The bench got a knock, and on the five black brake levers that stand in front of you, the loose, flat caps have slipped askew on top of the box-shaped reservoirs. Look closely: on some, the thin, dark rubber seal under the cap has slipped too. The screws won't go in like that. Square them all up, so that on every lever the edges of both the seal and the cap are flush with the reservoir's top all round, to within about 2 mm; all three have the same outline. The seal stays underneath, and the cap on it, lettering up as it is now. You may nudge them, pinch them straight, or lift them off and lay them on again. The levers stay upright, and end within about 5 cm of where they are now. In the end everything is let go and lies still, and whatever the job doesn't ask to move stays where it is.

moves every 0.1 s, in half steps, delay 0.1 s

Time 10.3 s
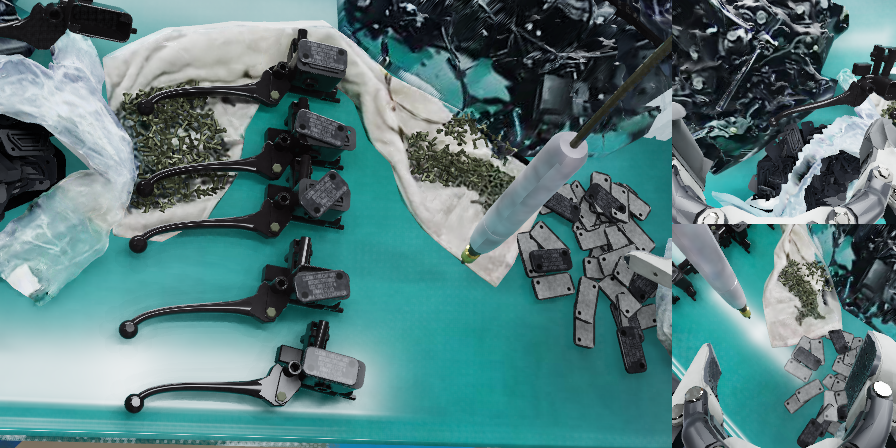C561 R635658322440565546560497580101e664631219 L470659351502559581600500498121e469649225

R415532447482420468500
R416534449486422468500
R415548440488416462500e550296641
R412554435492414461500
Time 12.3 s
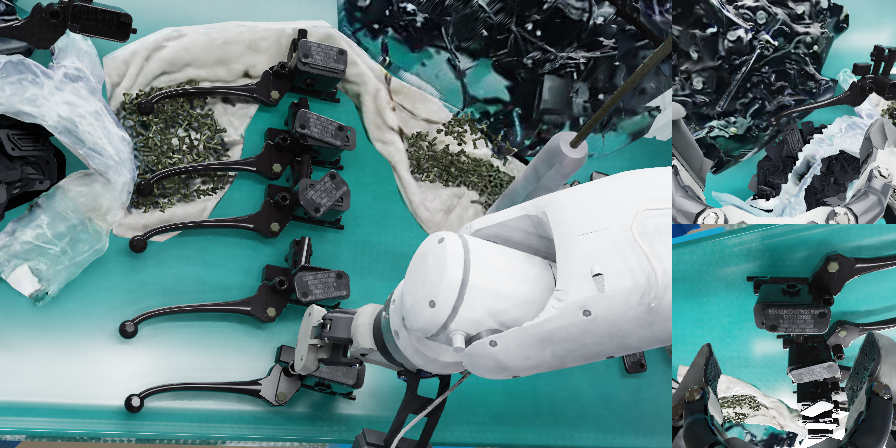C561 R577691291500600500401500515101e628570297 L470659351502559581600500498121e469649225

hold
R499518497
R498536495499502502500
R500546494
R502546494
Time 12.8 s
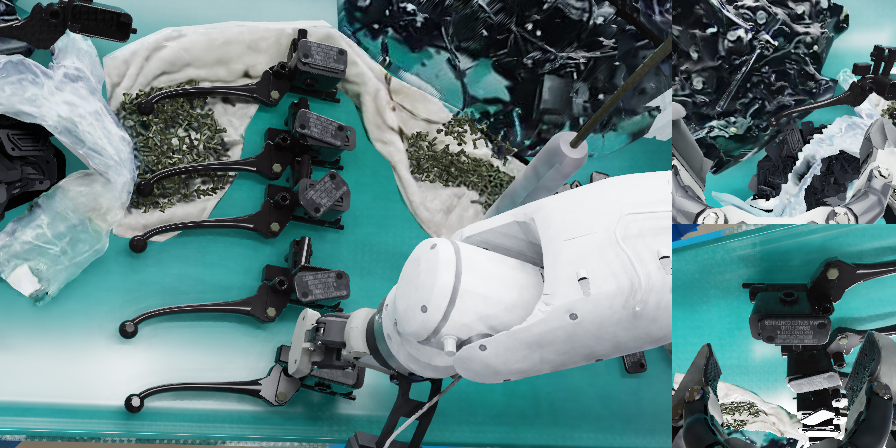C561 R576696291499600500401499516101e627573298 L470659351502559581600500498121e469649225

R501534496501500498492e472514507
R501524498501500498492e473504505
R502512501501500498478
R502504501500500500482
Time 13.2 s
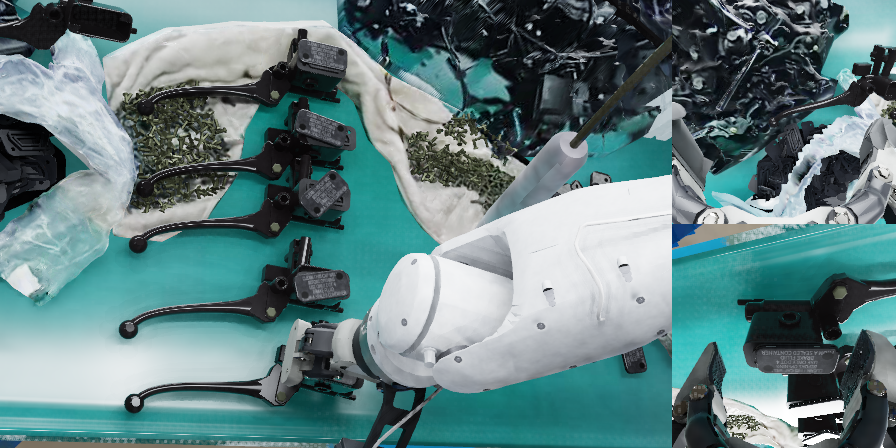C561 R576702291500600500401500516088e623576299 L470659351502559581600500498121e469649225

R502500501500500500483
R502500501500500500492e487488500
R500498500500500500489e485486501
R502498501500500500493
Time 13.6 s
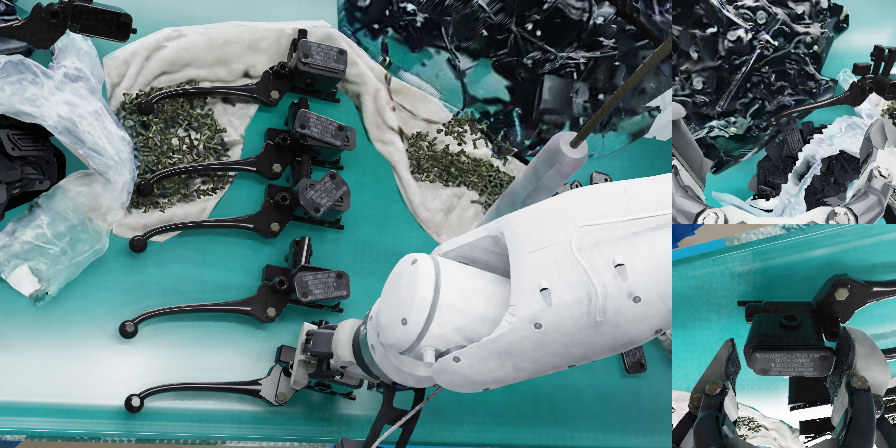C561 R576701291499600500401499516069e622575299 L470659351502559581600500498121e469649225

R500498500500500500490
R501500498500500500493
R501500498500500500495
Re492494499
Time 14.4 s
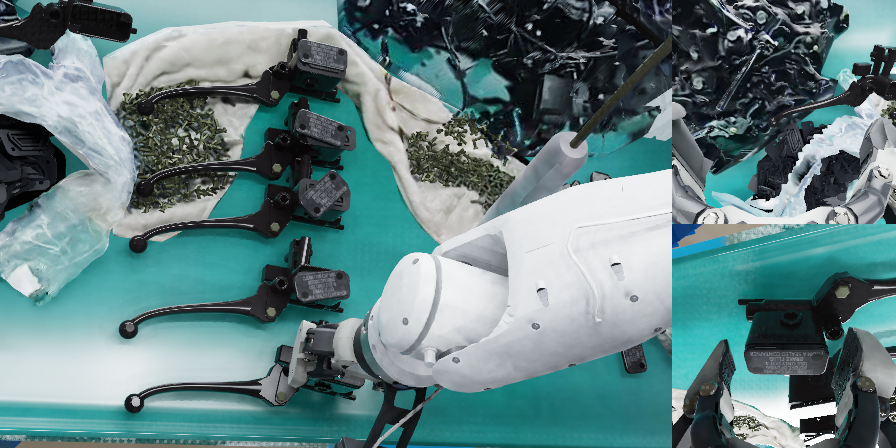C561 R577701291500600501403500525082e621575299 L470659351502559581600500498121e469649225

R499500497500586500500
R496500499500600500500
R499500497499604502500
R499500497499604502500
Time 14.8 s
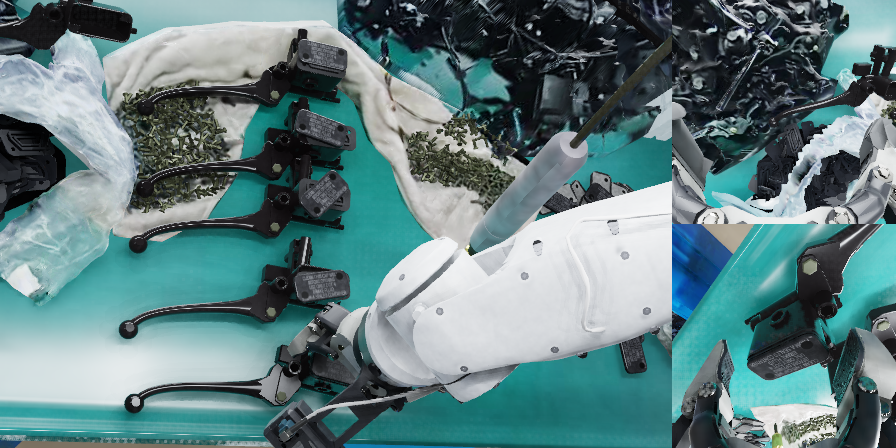C561 R576701291500600502442499581082e627579299 L470659351502559581600500498121e469649225

R501500496497602501500e523520495
R499500496497598501500e516516497
R499500502500572500500
R501500498500548500500
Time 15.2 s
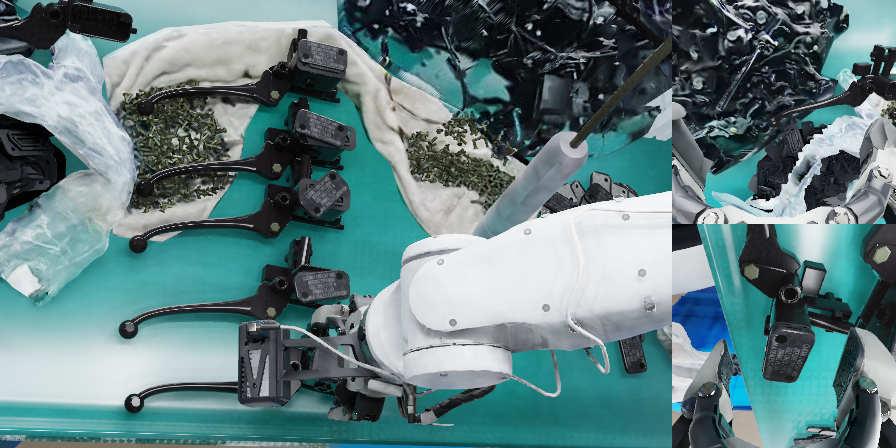C561 R577701291500600501506499600082e632583298 L470659351502559581600500498121e469649225

R499500497500524500500
R499500496498506499500e493494502
Re490490503
hold
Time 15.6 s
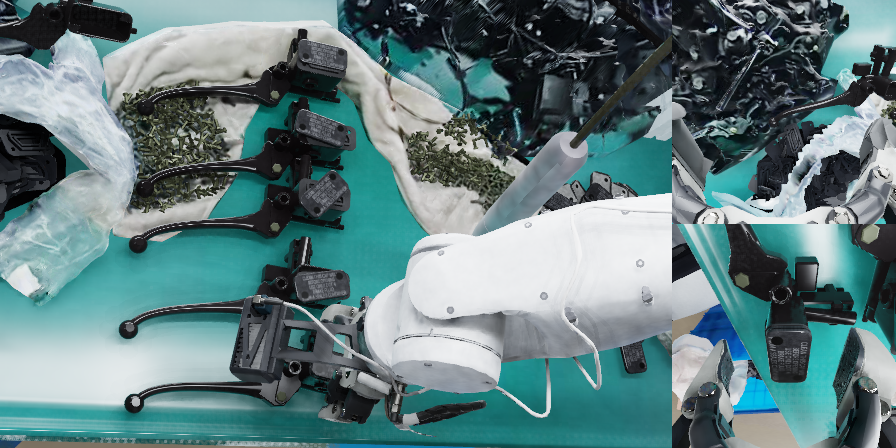C561 R576701290500600501516499599082e633584298 L470659351502559581600500498121e469649225

hold
hold
hold
R500500500500500500463
R500500500500500500463
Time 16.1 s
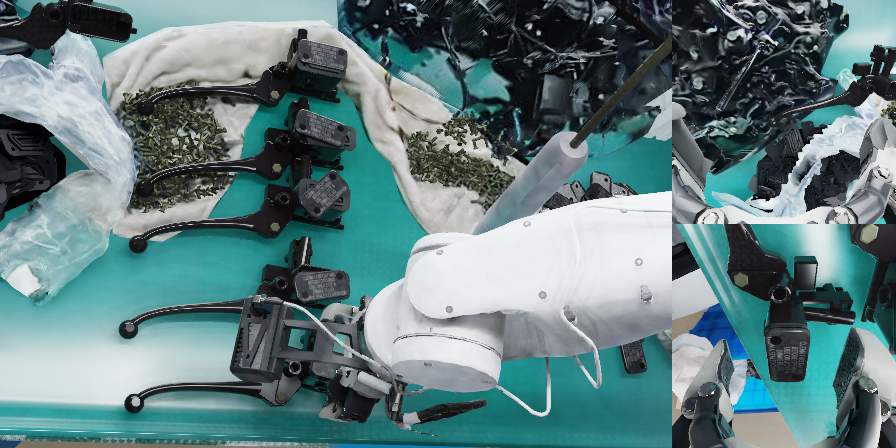C561 R576701290501600500516499599071e632584298 L470659351502559581600500498121e469649225

R500500500500500500463
R500500500500500500482e479478505
R500500500500500500486e479478505
R502500505502500501493
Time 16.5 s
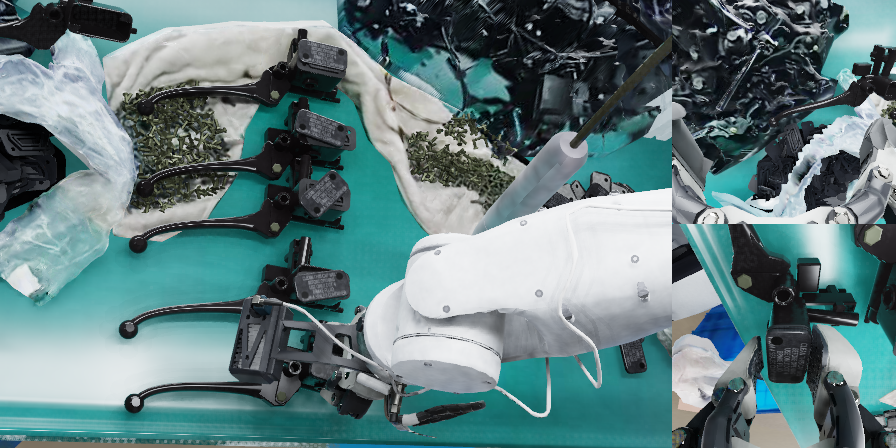C561 R576701290500600500516500599032e630582298 L470659351502559581600500498121e469649225

hold
hold
hold
hold
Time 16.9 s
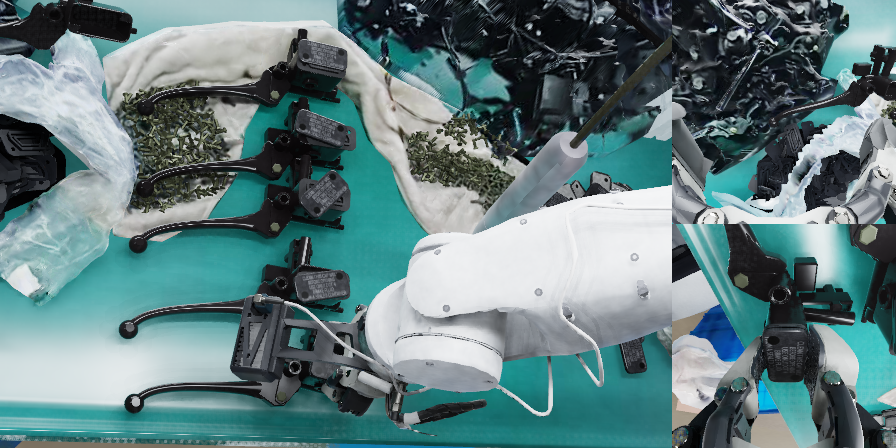C561 R576701290500600500516500599031e630581299 L470659351502559581600500498121e469649225

R500500500500500500526
R500500500501500498526
R500500500500500500517
hold
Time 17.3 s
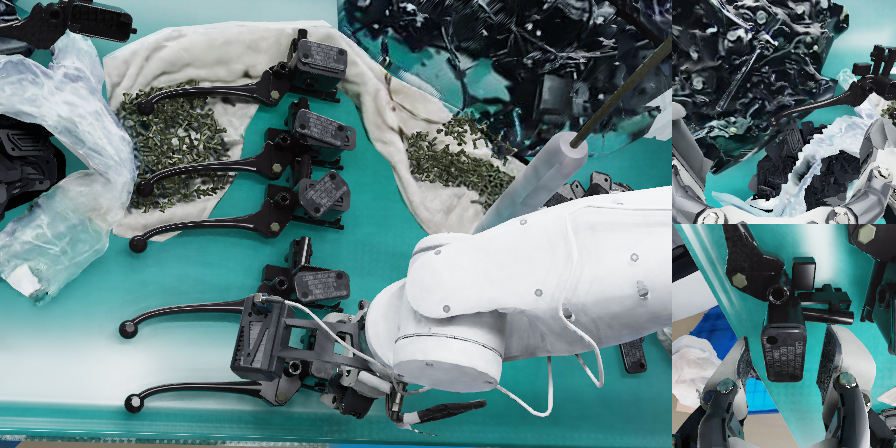C561 R576701291500600501516499599055e630581299 L470659351502559581600500498121e469649225

hold
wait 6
R499468502501498498505
R499438504501496498505
R491428525500494500500
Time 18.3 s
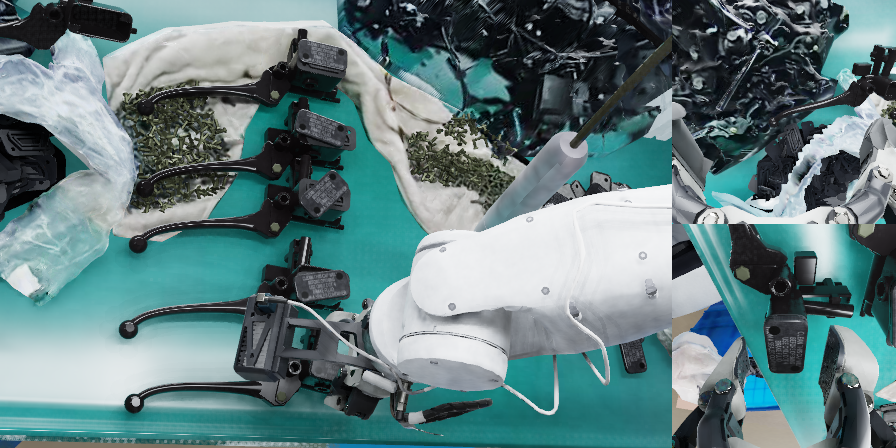C561 R577695290501600500515500599060e631578298 L470659351502559581600500498121e469649225

R492434542499492502500
R486460569504494501500
R483484585504494501500
R485506578
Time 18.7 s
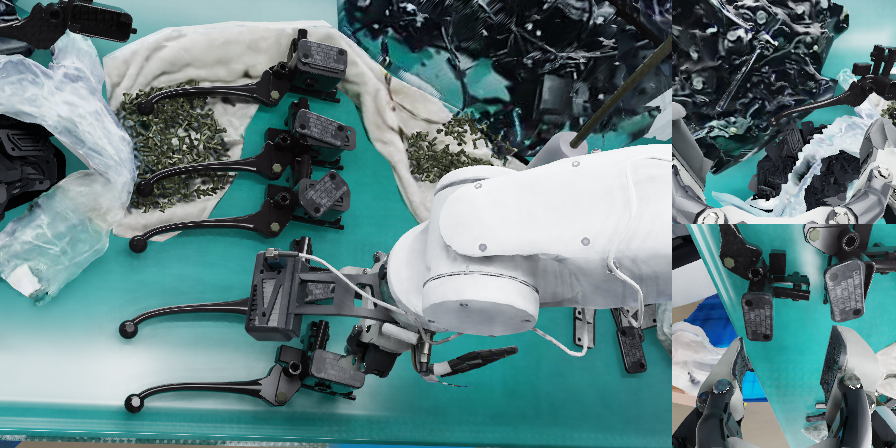C561 R574687302500600500509500600060e632572297 L470659351502559581600500498121e469649225

R488518566501496498500
R491520544
R491516531
R495510513
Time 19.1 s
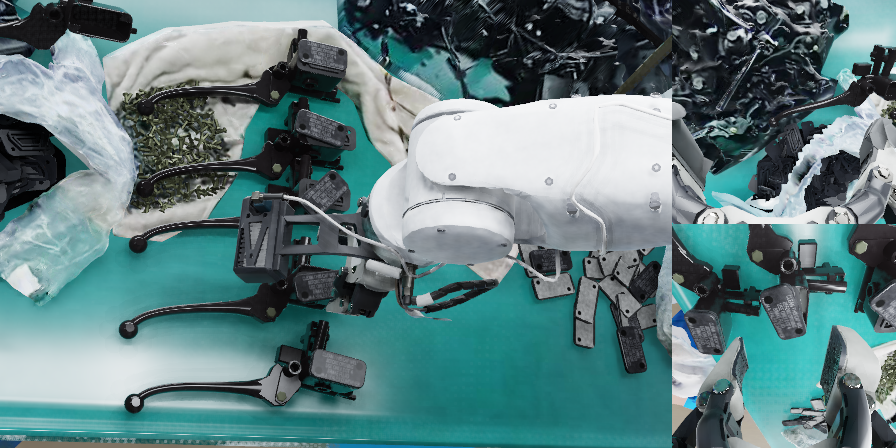C561 R573690312501600500507500600060e628574298 L470659351502559581600500498121e469649225

R497504503
hold
hold
R496518499502498501508
R496534501502496501508
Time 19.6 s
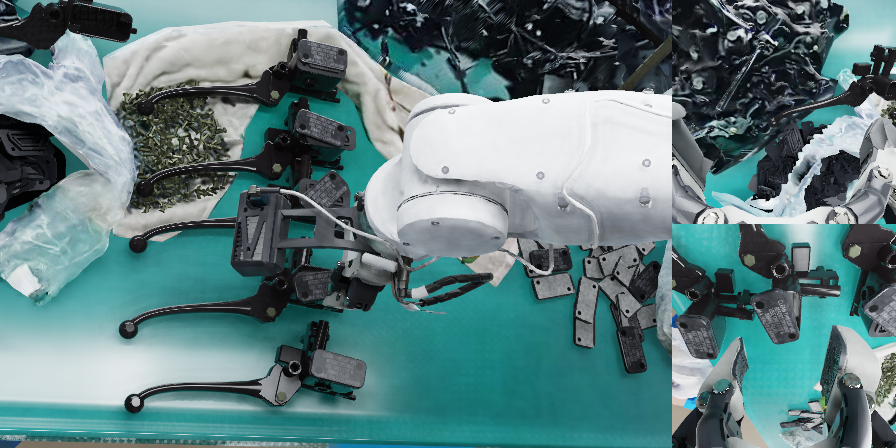C561 R572692312500600501506499600063e627576299 L470659351502559581600500498121e469649225

R501544498498498499505
R501544498
R501534498e473508505
R501524498e473496505
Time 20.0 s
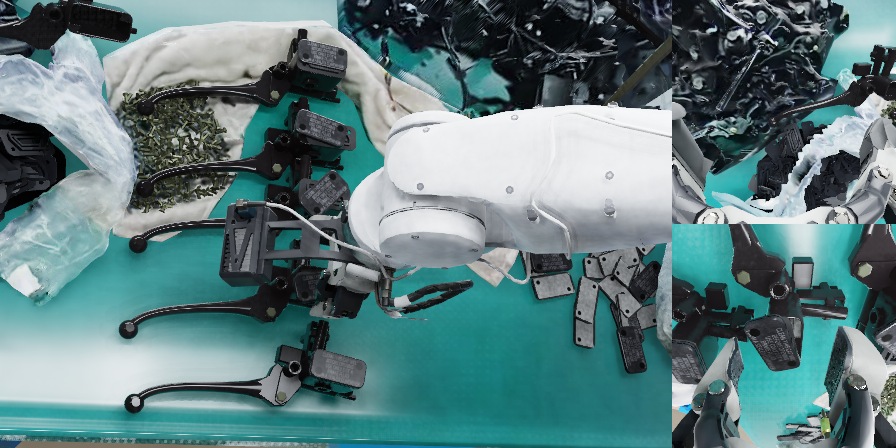C561 R571700312500600500505500600067e624579300 L470659351502559581600500498121e469649225

R503510503503500499484
R503502503503502499484
R502500501500500500484
R500500500500500500492e485486501
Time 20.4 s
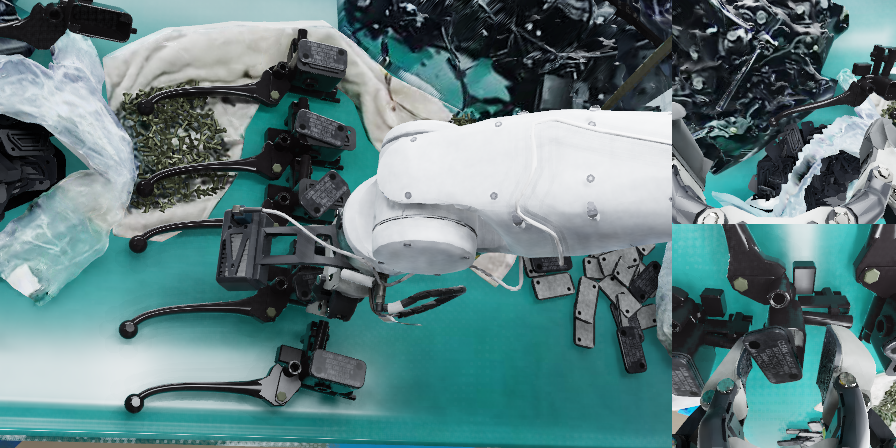C561 R572701312500600501505499600050e621578300 L470659351502559581600500498121e469649225

R500500500500500500489e481484500
R501498503501500498493
R502500501500500500490
R502500501500500500493
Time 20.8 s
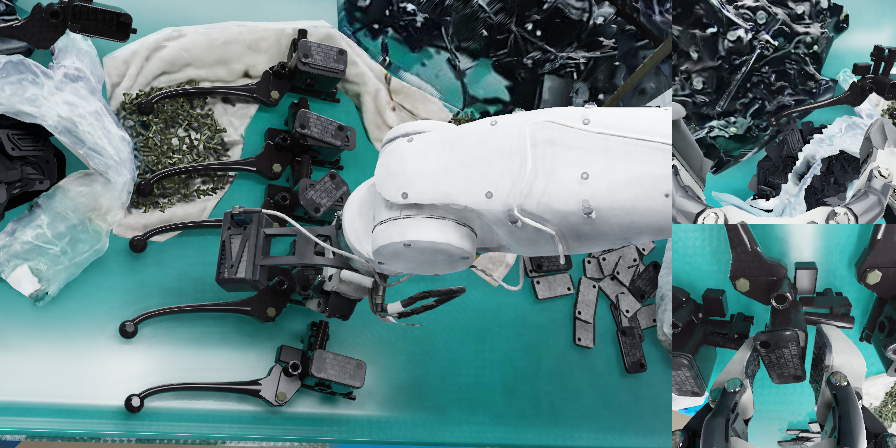C561 R572701312500600501505500600038e619577300 L470659351502559581600500498121e469649225

R501500503500500500490e487488500
R501500503500500500493e483486500
hold
hold
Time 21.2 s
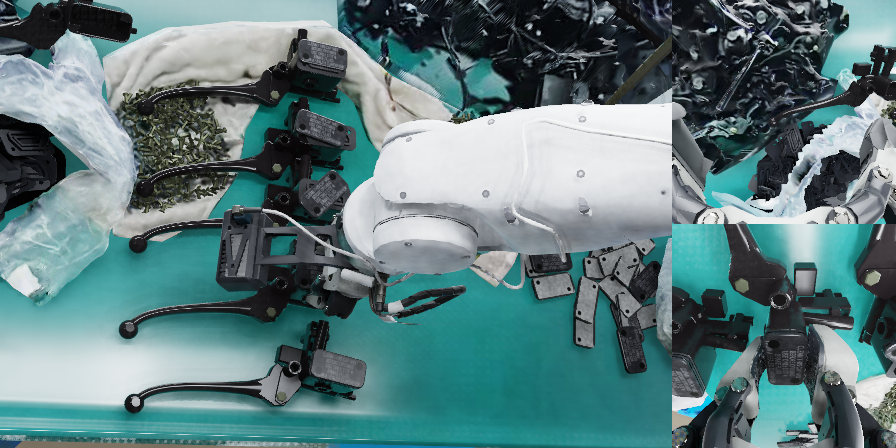C561 R572701312500600501505499600030e617576300 L470659351502559581600500498121e469649225

R500498500500500500527
R500498500500500500527
R500490500500490500517
R501480498500480500500
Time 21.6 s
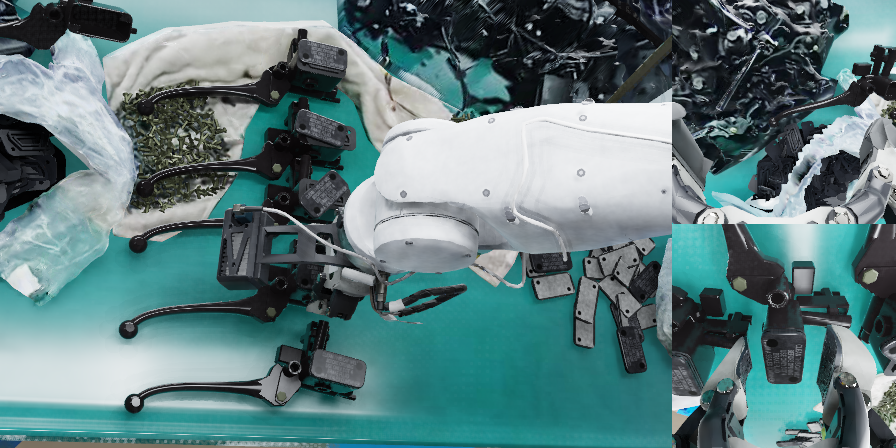C561 R572700312500600500503500600056e617574300 L470659351502559581600500498121e469649225

R502470501501452498500
R502466501501428498500
R501476503502408501537
R504486501502398501537
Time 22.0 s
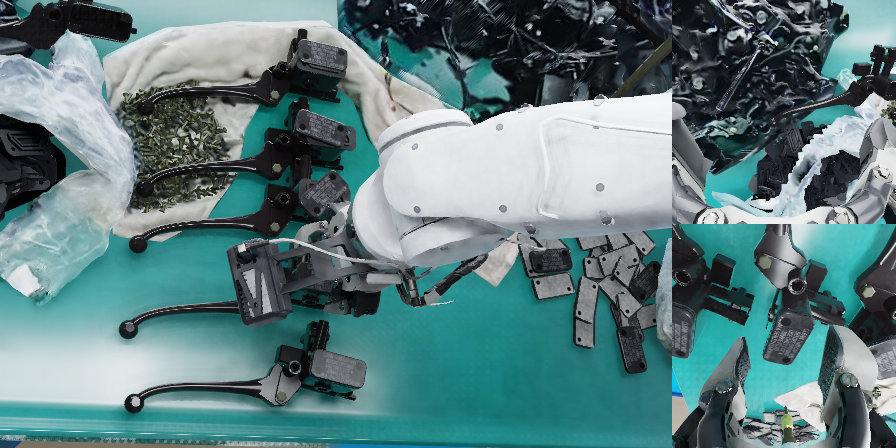C561 R571695312499600501454499589068e615569299 L470659351502559581600500498121e469649225

R507502498501396498524
R504512499501396498506
R504524499501410498500e496518505
R504532499501422498500e494524506
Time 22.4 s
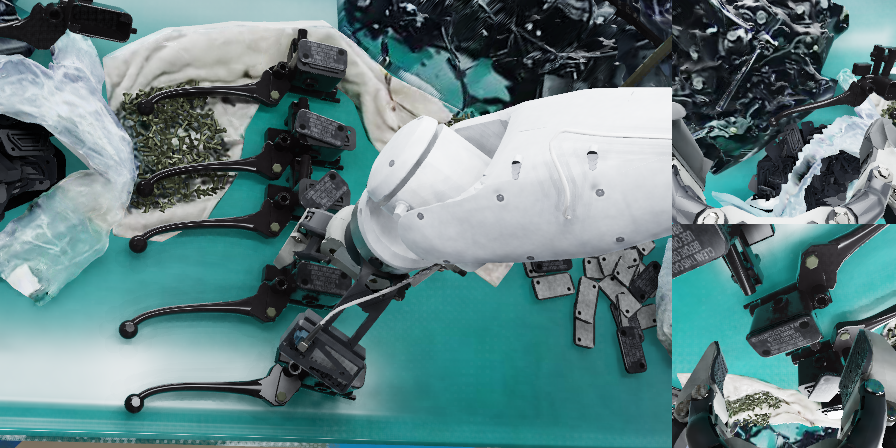C561 R572697312500600501406499534092e612567298 L470659351502559581600500498121e469649225

R501530496498446499500
R503522499498464499500
R500512500500484500500
R502504501
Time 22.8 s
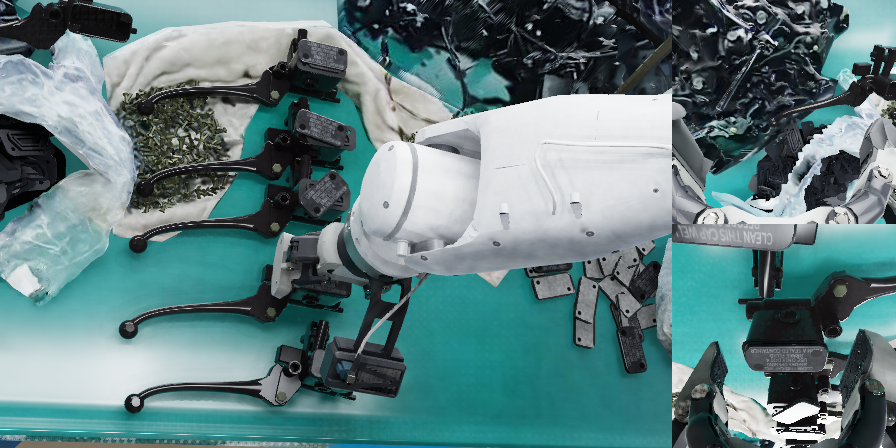C561 R573701312499600500400499506092e611570299 L470659351502559581600500498121e469649225

hold
hold
hold
R500500500500500500495
R498500499500500500495
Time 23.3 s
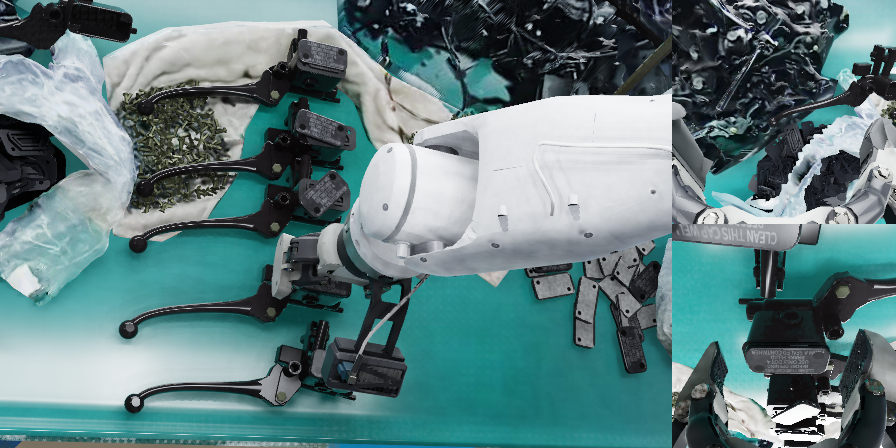C561 R573701312500600500400500506091e610570299 L470659351502559581600500498121e469649225

R498500499500500500490
R500500500500500500490
R500500500500500500490
R500500500500500500490
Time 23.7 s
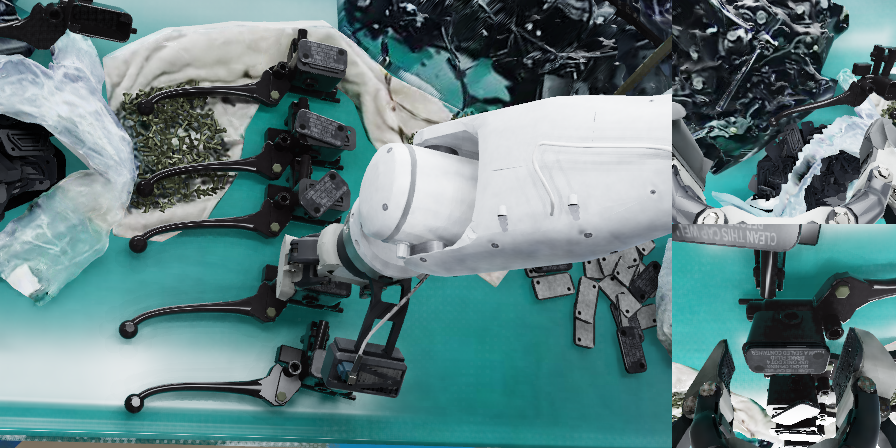C561 R573701312500600500400500506078e610570299 L470659351502559581600500498121e469649225

R500500500500500500490
R500500500500500500490
R500500500500500500490
R500500500500500500491
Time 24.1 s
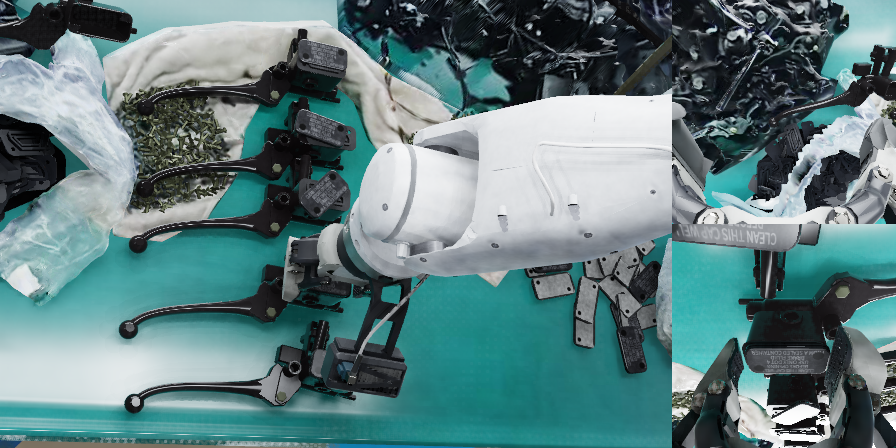C561 R573701312500600500400500506064e610570299 L470659351502559581600500498121e469649225

R500500500500500500494
hold
hold
hold
R498500499500500500518
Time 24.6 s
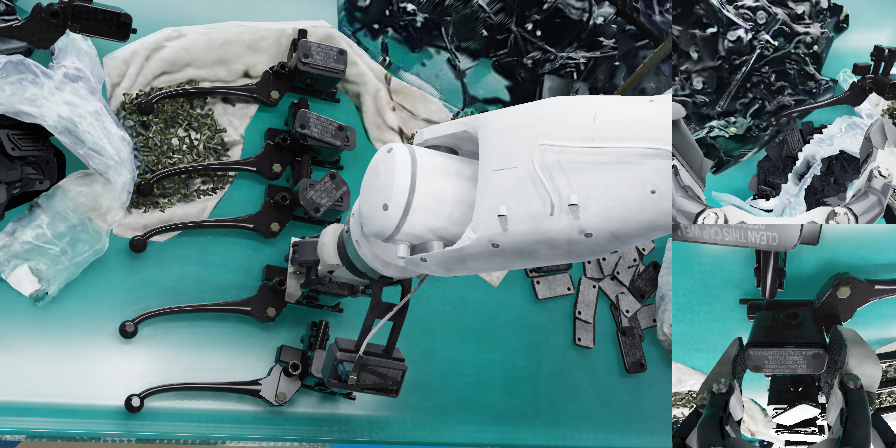C561 R573701312500600500400500506061e610570299 L470659351502559581600500498121e469649225

R498500499500500500518
R498500499500500500512
hold
hold
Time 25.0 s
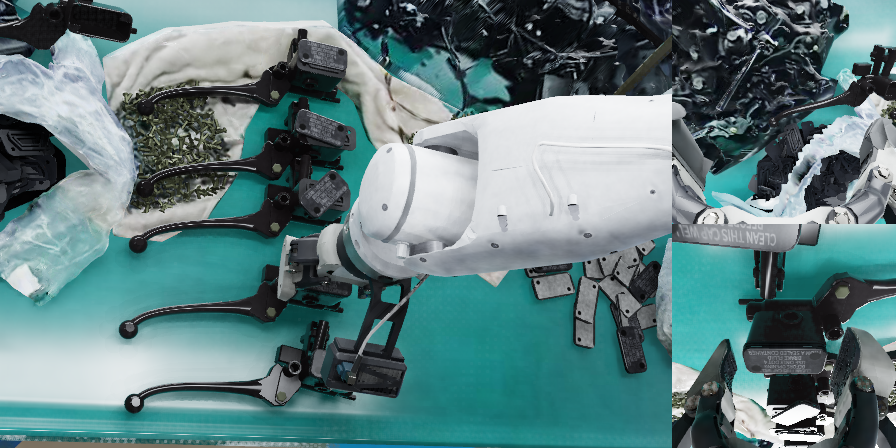C561 R572701312500600500400500506078e611569299 L470659351502559581600500498121e469649225

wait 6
R501468503500512500500
R501436504500524500500
R498426529501536503500
R497432545501546503500
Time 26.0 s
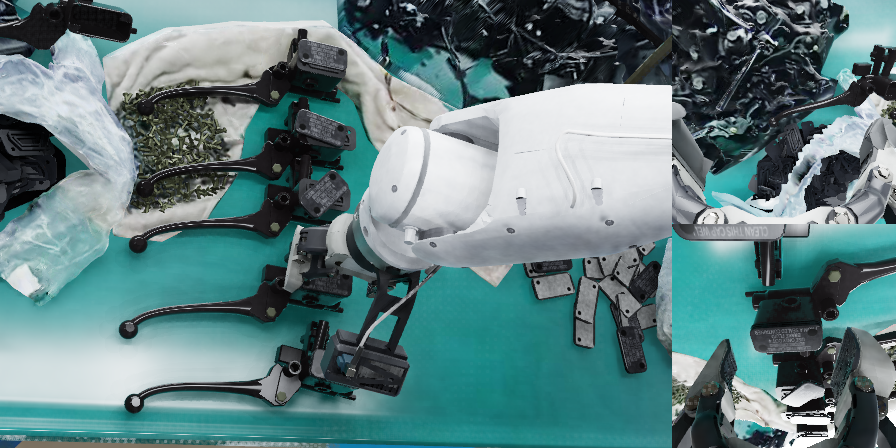C561 R573692313500600499402500522078e613565298 L470659351502559581600500498121e469649225

R498460573502550501483
R496484590504550501483
R500506585502546501489
R500518568500538500500
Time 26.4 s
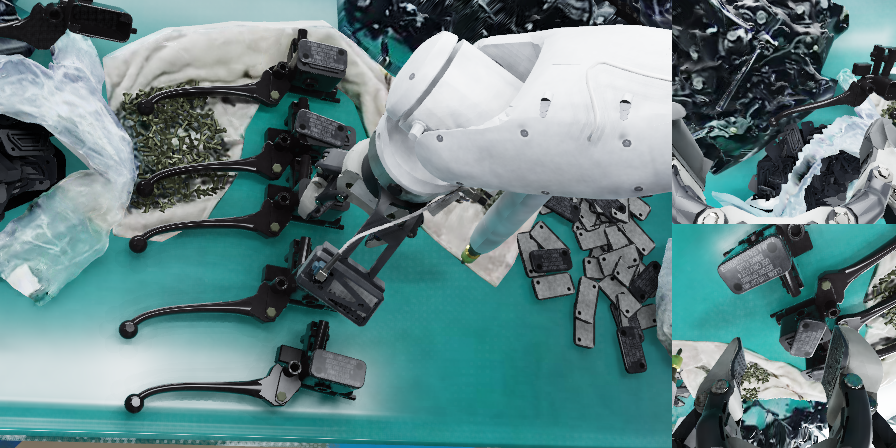C561 R572687328499600500416500555061e615565298 L470659351502559581600500498121e469649225

R499520546502528501500
R500518530502518501500
R499510515500508500500e482506502
R500504506e485498499
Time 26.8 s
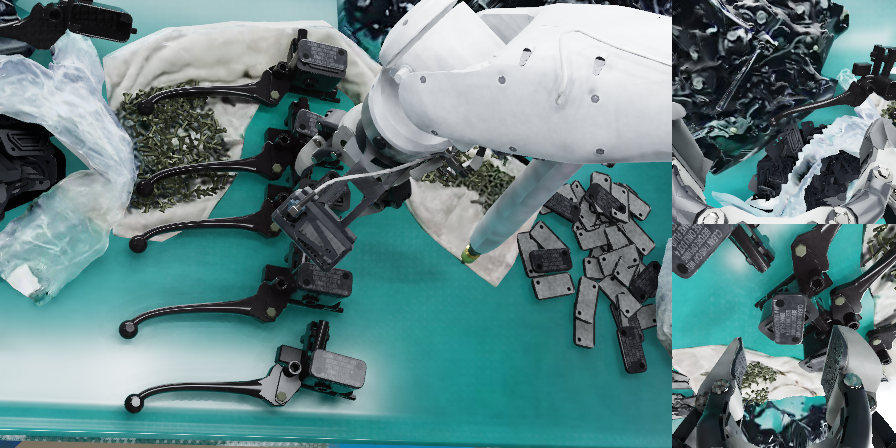C561 R572691334499600500425499566061e613570299 L470659351502559581600500498121e469649225

hold
R503498503
R501498503
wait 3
R499514502
R498530499
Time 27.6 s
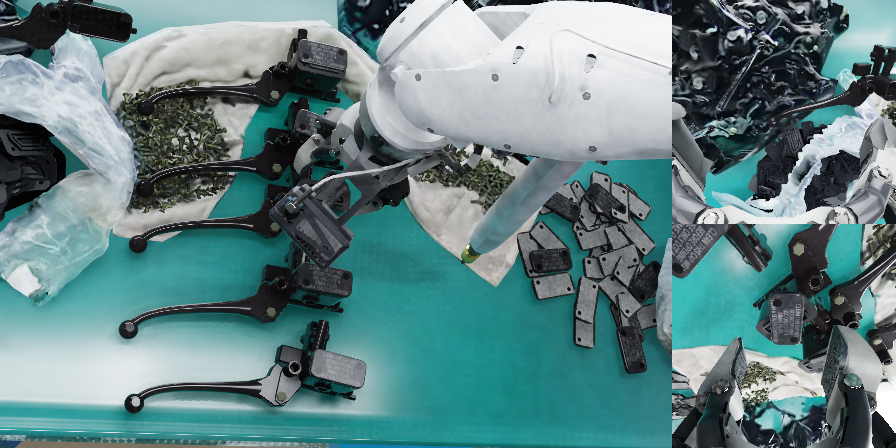C561 R572691335499600501425499566061e611570299 L470659351502559581600500498121e469649225

R499532497500500500487
R501524498500500500487
R501512503501500498479e481500500
R502504501501500498486e479494499
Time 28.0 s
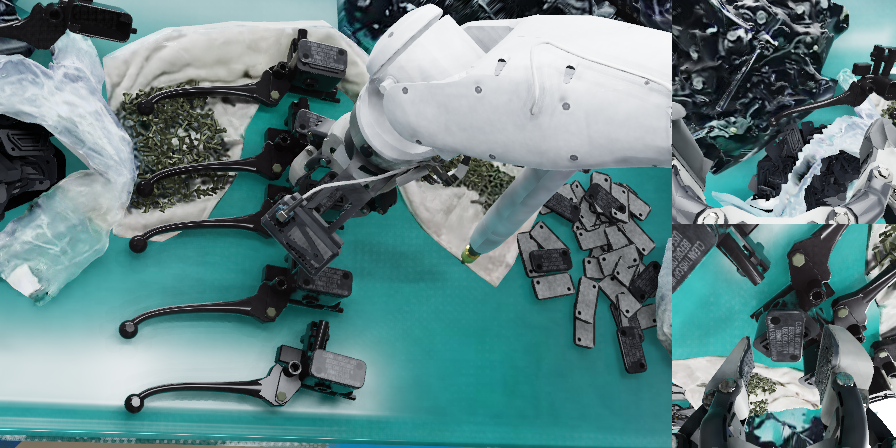C561 R572696334499600500425499566044e610573300 L470659351502559581600500498121e469649225

R501500503500500500478
R501500503500500500485
R499500502500500500491
hold
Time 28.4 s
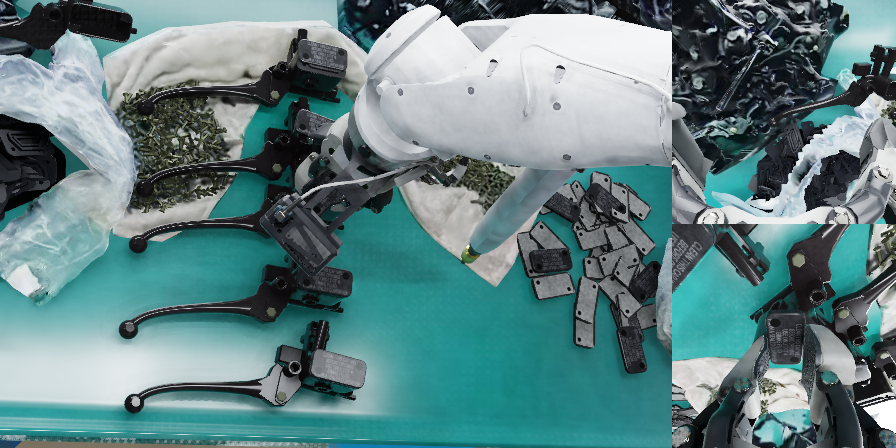C561 R572696334499600500425499566026e608572300 L470659351502559581600500498121e469649225

R504496501500502500500
R506494502500506500500e491488497
R505496504500528500507e492492497
R503498503501546498500
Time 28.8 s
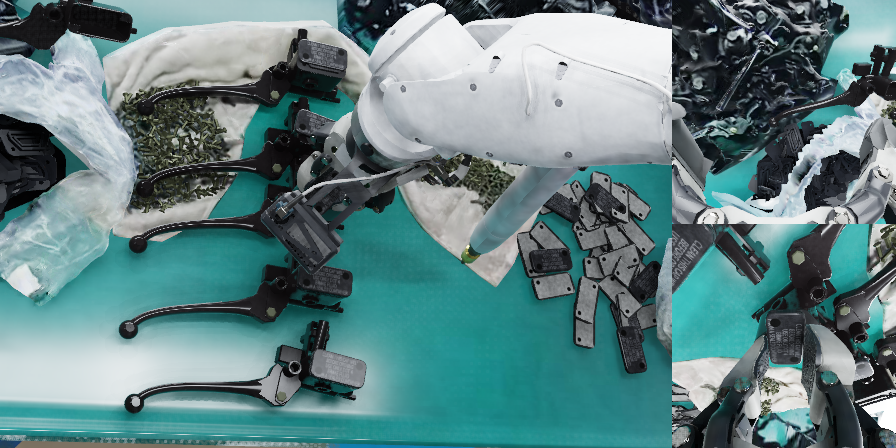C561 R572695334499600500432500573026e608572299 L470659351502559581600500498121e469649225

R501498503501566498500
R499500502500580500500
R499500502500574500500
R502500501500564500500
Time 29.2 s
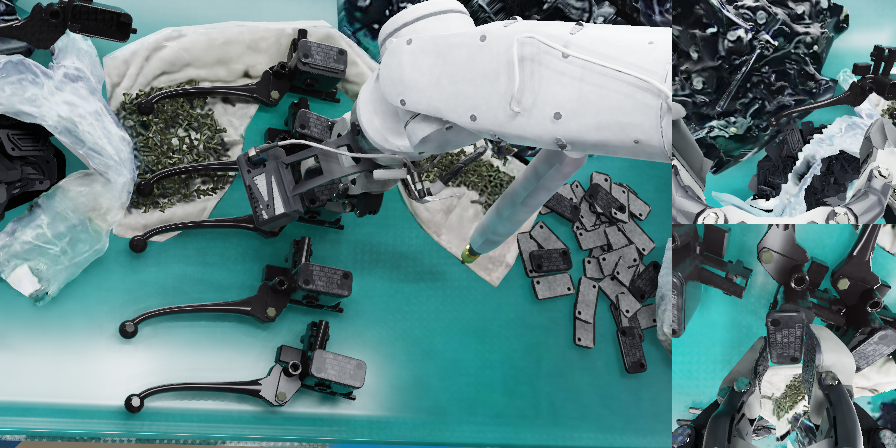C561 R572695335500600500478500598026e608572300 L470659351502559581600500498121e469649225

R500502500500546500500
R500504500500530500500
R499504502500514500500
hold
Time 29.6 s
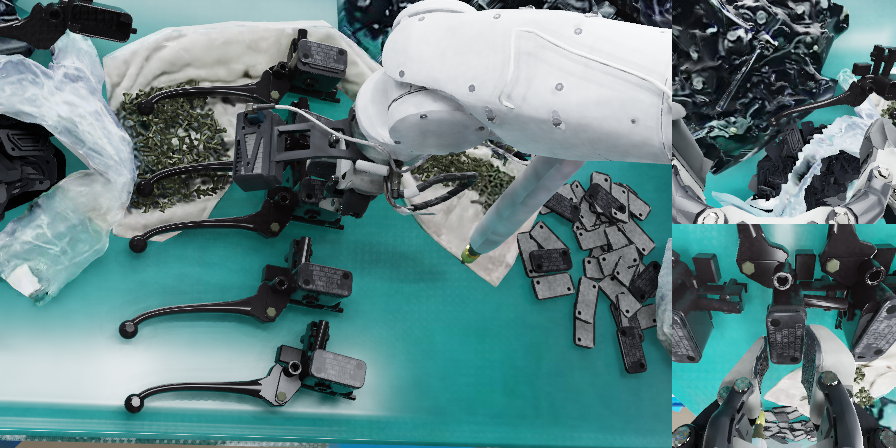C561 R572696335500600500502500600026e608573300 L470659351502559581600500498121e469649225

hold
hold
hold
R500500500500502500514
R500500500500502500510
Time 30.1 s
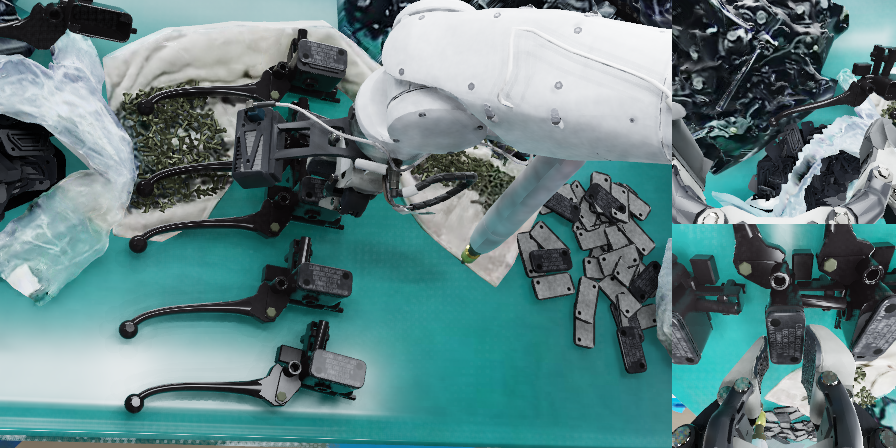C561 R572696335500600500503500600030e608573300 L470659351502559581600500498121e469649225

R500500500502500501519
R500500500502500501512
R500500500500500500508
hold
